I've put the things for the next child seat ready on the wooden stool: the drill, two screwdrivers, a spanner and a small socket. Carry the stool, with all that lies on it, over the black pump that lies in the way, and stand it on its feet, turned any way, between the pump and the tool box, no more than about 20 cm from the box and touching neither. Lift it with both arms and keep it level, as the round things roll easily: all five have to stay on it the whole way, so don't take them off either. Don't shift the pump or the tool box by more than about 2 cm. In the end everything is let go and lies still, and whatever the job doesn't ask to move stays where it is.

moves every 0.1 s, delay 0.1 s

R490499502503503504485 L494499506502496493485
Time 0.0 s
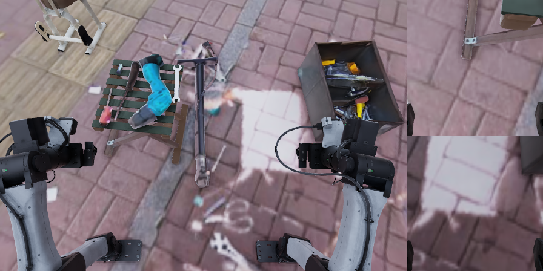C566 R578673317498587550600500504098 L401674315498587548600501502098

R481498504506507507485 L489499512504492486485
R468497507510510513492 L483498520507489480492
R460494509513512517500 L481496527509489477500
R472494509511511514500 L490494522509493482500
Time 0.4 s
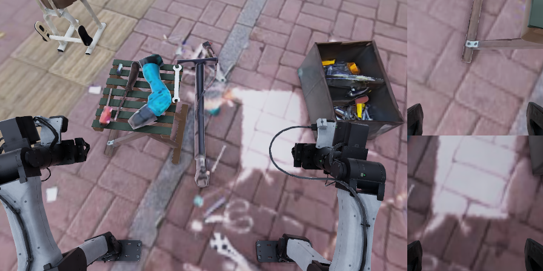C566 R571674317494584554600507500084 L395675318503586550599490512084

R472492511510511515500 L493491524510495483500
R468493514510511516500 L493488526511495482500
R466494513510509516500 L490489526510495483500
R463493512510508517500 L492491529510495482500
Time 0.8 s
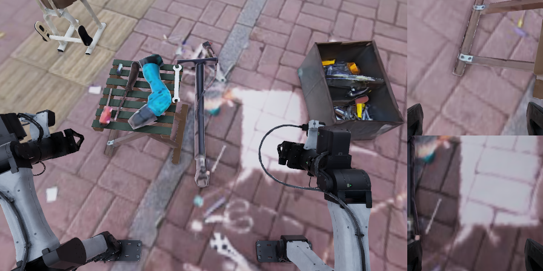C566 R559674318486578561598522495084 L390675324512582557595473519084

R464490513511509518500 L496490531511496482500
R462490513511508517500 L498488530512496482500
R461490513510508518500 L500488532512497482500
R461489514510508519500 L502489533512497481500
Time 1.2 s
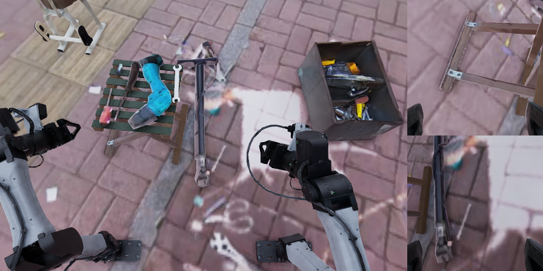C566 R546674319476571566593537494084 L388675332520575563588458522084

R461489514510508519500 L504491533511498480500
R459488513510508520500 L506493532510498480500
R459487513510508520500 L507495532510499479500
R459486513510508521500 L509495532510499479500
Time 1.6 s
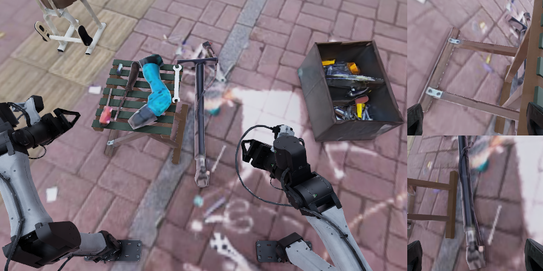C566 R532674321466563570585552494084 L388675342529565571579442520084

R459485513510508521500 L511494532510501479500
R458486513509508522500 L511492532510502479500
R458487513509508521500 L512491531510503480500
R458488512508509522500 L513491530510503480500
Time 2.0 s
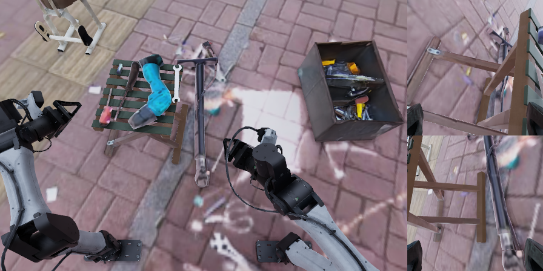C566 R517674321458552574574567495084 L389675350538553576566427517084

R458487511508509522500 L514491529510504479500
R460486510508509522500 L513491527510504480500
R460486510508510523500 L513489526509506480500
R460487509508510524500 L513488526509507479500
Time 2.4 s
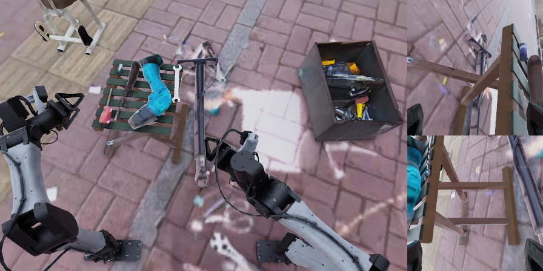C566 R503674322452541577561579496084 L392676359547539579552415511084

R464487508507509522500 L512488523509507481500
R464486507507510524500 L514489520507508480500
R465485506507510524500 L514488519507509479500
R469487504507509522500 L512488516506509482500
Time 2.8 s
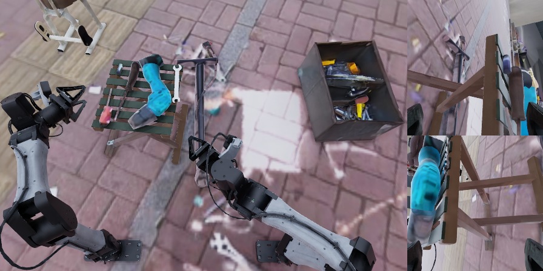C566 R489674322450529581545589496084 L394675366555525579535406505084

R474488503506509521500 L511489512504510483500
R480488503505509521500 L511489509503510484500
R483488503505508519500 L510490506502510486500
R486490502504507517500 L510492504502509488500
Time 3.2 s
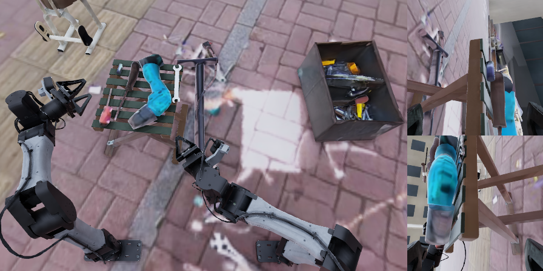C566 R479673322450517585529596497084 L396673371563512577519402500084

R491492502503505513500 L508494502501508491500
R493493501502505512500 L508496501500508492500
R494495501501505511500 L507497501499508492500
R492498500501504511500 L507498501498508492500
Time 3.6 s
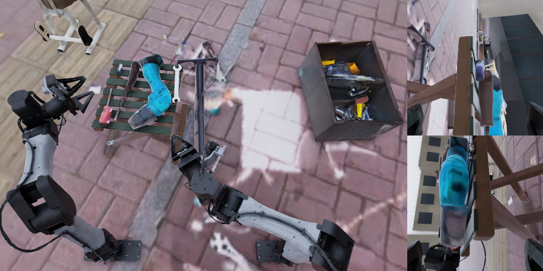C566 R476672322452510587517599498084 L397672372568505573509400499084

R491499500501504511500 L507498501497508492500
R491498500501504512500 L507497501497508493500
R493498500501504511500 L506496501498508494500
R496497500501503508500 L505495500500506496500
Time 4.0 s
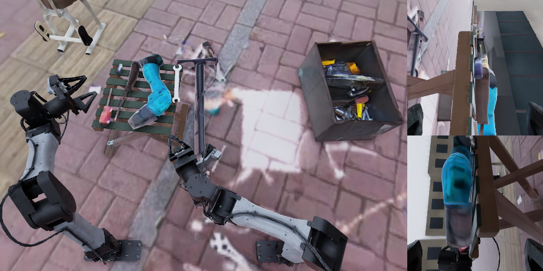C566 R473672322453505588508600498084 L399673373572502569500400503084

R499497500501502505500 L503493500501504498500
R500498500500502503500 L503493499502503500500
L503494499502503500500
L503495499502503501500
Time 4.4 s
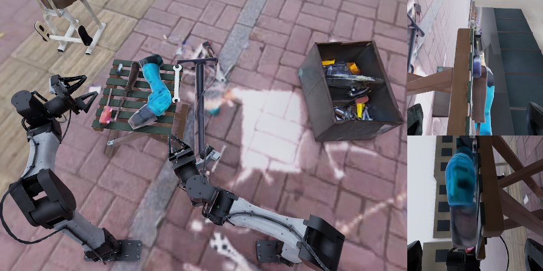C566 R472671322454503589503600498084 L399673373573501568497400504084

L502495500502503501500
L502496500502502501500
L502496500502502501500
L502496500
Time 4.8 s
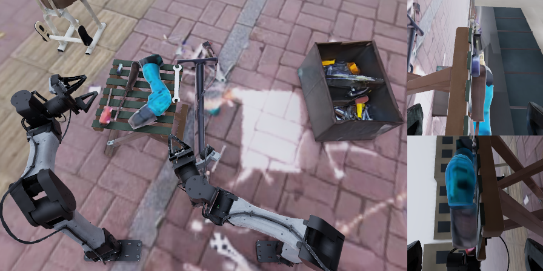C566 R472671322455503589502600498084 L399672373574501568497400504084

L502496500
L502496500
R499498500 L502496500
R499498500 L502497500
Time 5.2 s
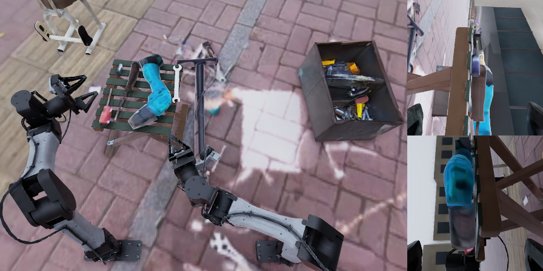C566 R472672322455503589502600498084 L399672373574501567497400504084

L502497500
L501498500
R500498500
R500498500
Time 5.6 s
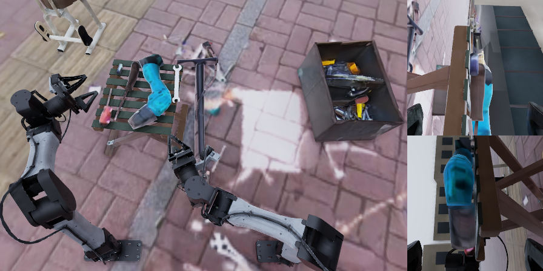C566 R472672322455503589502600498084 L399672373574501567498400504084

R500498500
R500498500
R500498500
R500498500
R500498500
R500498500
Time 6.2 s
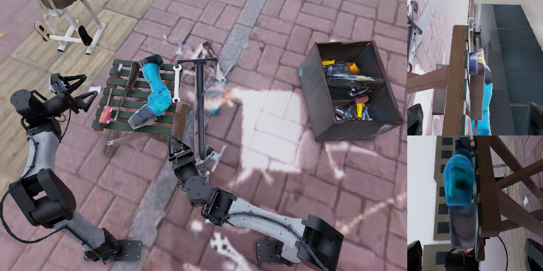C566 R472672322455503589502600498084 L400671373575500566498400503084

R500498500
hold
R495504507 L511506503
R490509515501500501500 L523512506501501500500
R491510514 L521512505
R491511516 L521516507499500500500
R493505517 L516515508499499499500
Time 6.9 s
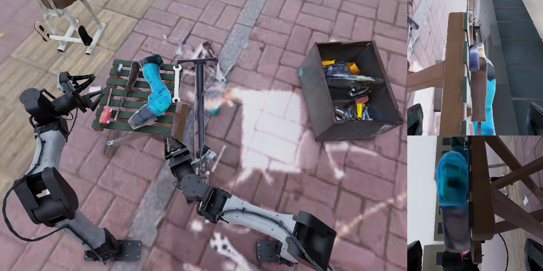C566 R469675324456503590502600498084 L407672374578500563499400500084

R492502519502499502500 L515515509
R494502514 L510514507499498499500
R495503511 L510512506498498499500
R495501510 L507510506498497499500
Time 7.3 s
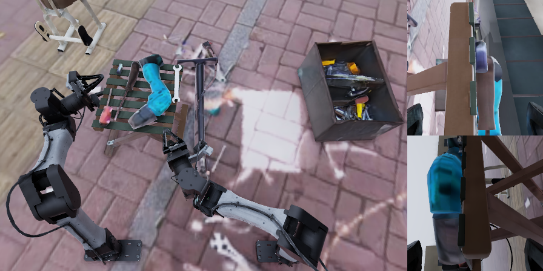C566 R467676329456502590501600499084 L412674376579499562500400499084

R495500510 L507509505497497499500
R496501511 L508510505497498499500
R496503510 L507510505497498499500
R496503510 L506511506497498499500
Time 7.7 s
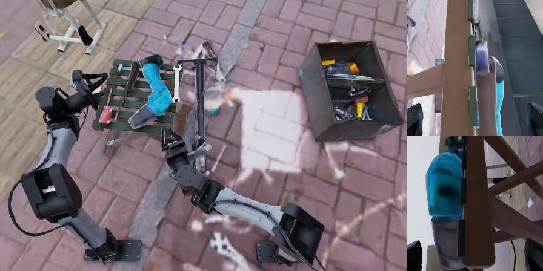C566 R465676331456500590500600499084 L415674377579499561500400498084

R496503509 L505510506497497499500
R497503508 L504509505498497499500
R499504506 L502507504498497499500
R499504505 L499507503498498499500
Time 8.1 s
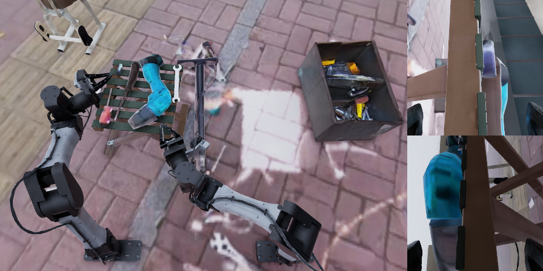C566 R464676333456500590499600500084 L418675378579499561500400499084

R500504504 L498507502498498499500
R500504504 L498507502498498499500
R500504504 L498506501498498499500
R500504504 L498506501498498499500
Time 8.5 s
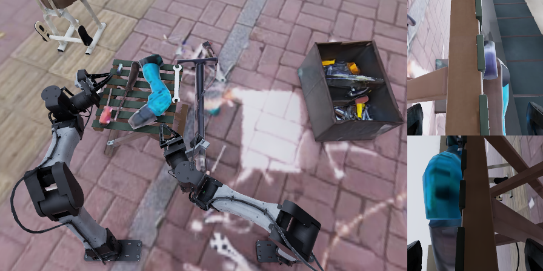C566 R464676333455500589499600499084 L418676379579499562500400498084

R500504504 L498506501498498499500
R500503503 L498506501497498499500
R500501501 L498507501497498499500
L498506501497498499500
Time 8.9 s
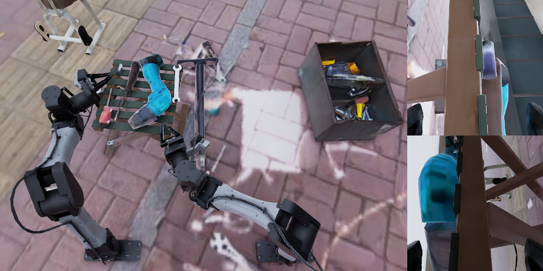C566 R464677334455501589500600499084 L418676379579499562500400498084

L498506501497498499500
L498506501497498499500
L498506501497498499500
R500500500500500500465 L496506502497498499465
R500500500500500500465 L494506502497498499465
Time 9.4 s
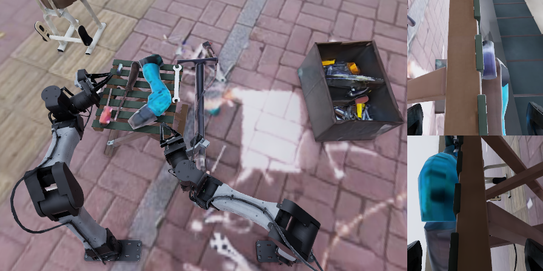C566 R464677334455501589500600499075 L418676379579499562500400498076

R500500500500500500482 L494506502497498499481
L496506502
L497505501
L497505501
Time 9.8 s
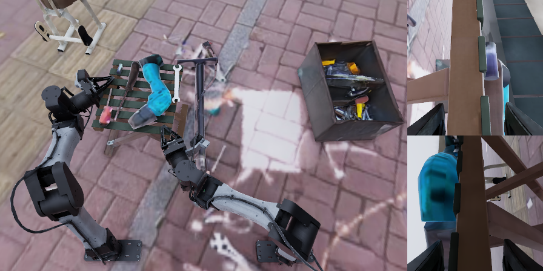C566 R464677334455501589500600499049 L418676379579499562500400499049

L497504501
L497504501
L497504501
L497504501
L497504501
L497504501
L498504501
L498503500
L498503500
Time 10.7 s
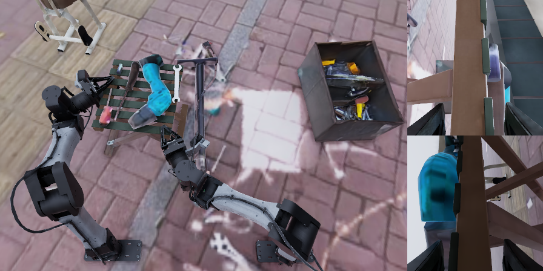C566 R464677334455501589500600499049 L418676379578499562499400500049

L498502500
L498502500
L498502500
L498502500
L498502500
L499502499
L499501499
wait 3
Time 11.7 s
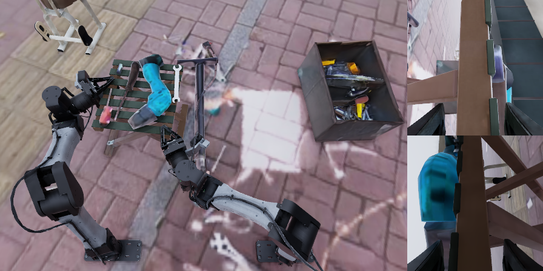C566 R464677334455501589500600499049 L417677379578500563499400501049

R500500500500500500490 L499500500500500500490
R500500500500500500490 L499500500500500500490
R500500500500500500481 L500500500500500500481
R500500500500500500481 L500500500500500500481
R500500500500500500481 L500500500500500500481
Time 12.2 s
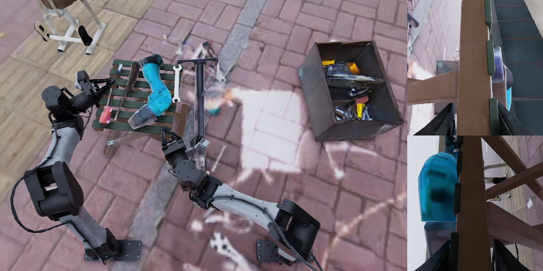C566 R464677334455501589501600499029 L417677379578500563499400500029

R500500500500500501483 L500501500499500500483
R500500500500500501484 L500501500499500500484
R500501500500500500485 L500502500499500500484
R500501500500500500490 L500502500499500500485
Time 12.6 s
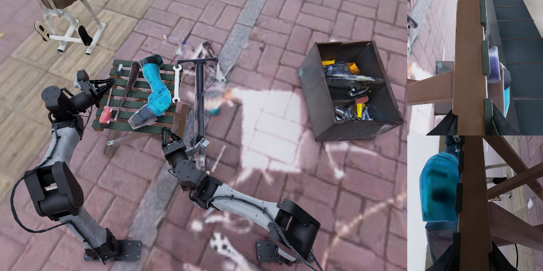C566 R464676334455501589501600500022 L417677379578499563499400500021

R500501500500500500490 L500502500499500500490
R500501500500500500490 L501502500499500500490
R501486499503500504490 L501490498504500502490
R503472498505500508490 L502477497509500503490
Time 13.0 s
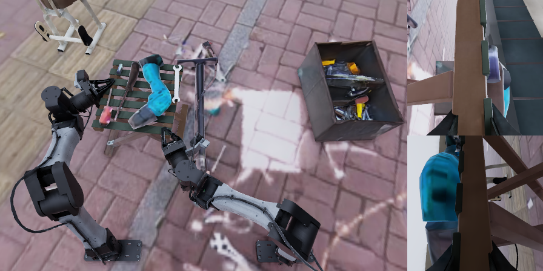C566 R464676334455500589501600500021 L417676379578499563499400500021

R505458497508500511490 L503465494514500504490
R507445496510500514490 L503454492518500506490
R507446496510500514490 L503454492518500506490
R506447496510500514490 L503455492518500506490
R506447496510500514490 L503455492518500506490
R506448496510500514490 L503455492518500506490
R506448496510500514490 L503456492518500506490
R506448496510500514490 L503456492518500506490
R506448496510500514490 L503456492517500506490
R506448496510500514490 L503456492518500506490
R506448496510500514490 L503456492518500506490
R506449496510500514490 L503456492518500506490
R506450496509500513490 L503456492518500506490
R506450496509500513490 L503456492518500506490
R506451496509500513490 L503457492517500505490
R506451496510500513490 L503458492517500505490
R506451496510500514490 L503459492517500505490
R506451496510500513490 L503459492517500505490
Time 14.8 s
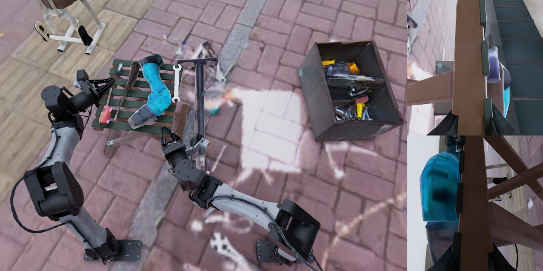C566 R464676334455501589501600500021 L417676380578499563499400500021

R507451496510500513490 L503459492517500505490
R507451496510500513490 L503459492517500505490
R506451496510500513490 L503459492517500505490
R506451496510500514490 L503459492517500505490
R506451496510500513490 L503460492517500505490
R507451496510500513490 L503461493516500505490
R507452496510500513490 L503463493516500505490
R507453496509500513490 L503465493516501505490
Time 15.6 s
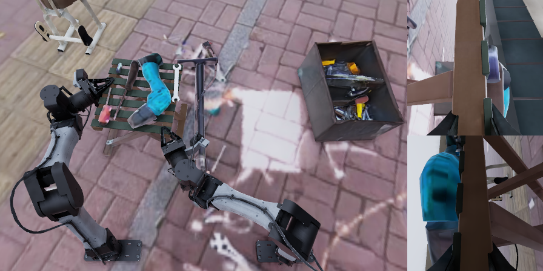C566 R464675334455500589500600500021 L417675380578499563499400499021

R507455496509500513490 L504467493515501505490
R507455496509500513490 L504467493515501504490
R506452496507500510490 L503463494512500503490
R505448497505500507490 L503458496508500502490
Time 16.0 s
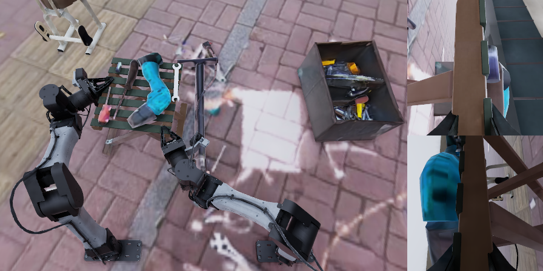C566 R464675334455500589500600500021 L417674380578499563500400499021

R504446497504500506490 L503455496506500502490
R506447496504500505490 L503455496506501501490
R508456495505500505490 L504463494506500501490
R508464494505500505490 L505471494506500501490
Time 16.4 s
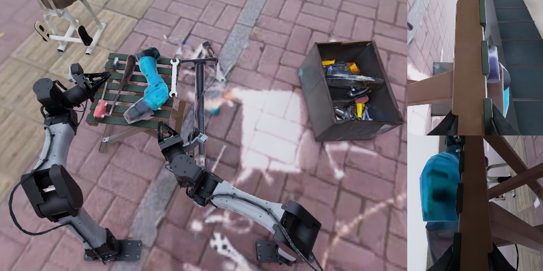C566 R463668335455501589500600499021 L415668380577500563500400500021

R508470495505500505490 L505477494507500501490
R507471495505501505490 L504479495507501501490
R507471495505501505490 L504478495507501501490
R507471495506501505490 L504477495507501501490
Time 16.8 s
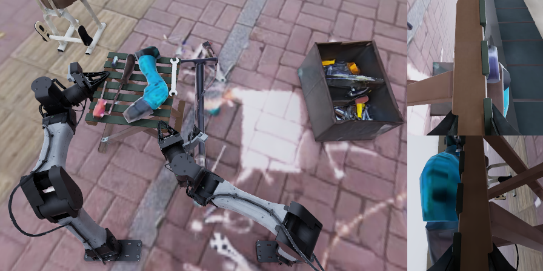C566 R463667335455501589500600498021 L415668380577501564500400501021

R507471495506500505490 L504477495507501501490
R507470495506500505490 L505476495508501501490
R507470495506500505490 L504476495508501501490
R507470495506501505490 L504476496508500501490
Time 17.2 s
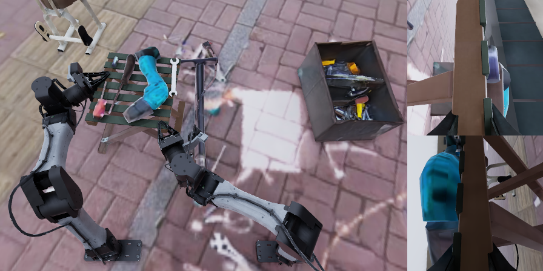C566 R463667335455502589499600498021 L415668380577501564500400502021

R506472496505501503490 L504477497505500500490
R505474496503500501490 L504478498503501499490
R505474496504500501490 L504478498503501499490
R506475496504500501490 L504478497504501499490
R506478496505501501490 L505480497504501499490
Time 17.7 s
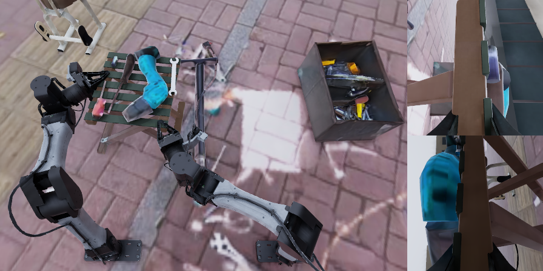C566 R462666335455503589500600497021 L415667380577502564500400503021

R506479496505501501490 L504480497504501499490
R506479496505500501490 L504480497504501499490
R506478496505500502490 L505480497505501499490
R506478495505500501490 L504480498505501499490
R506478496505501501490 L504480498505501499490
R506478496505501501490 L504480497505501500490
R506478496505501501490 L504480498505501500490
